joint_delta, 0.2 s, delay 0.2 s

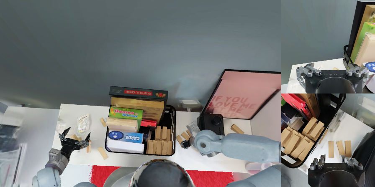R joints 32 25 -102 132 113 -30 47, 272 -200 103, 16 9 -98, 49 -87 0, 44. L joints 107 -79 -73 -135 -17 33 41, 305 339 221, 80 -21 -56, -24 -97 1, 104. Camera 73 39 1284, 37 1 -93, 1 -100 0

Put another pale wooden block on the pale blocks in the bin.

R481529475469468528476501
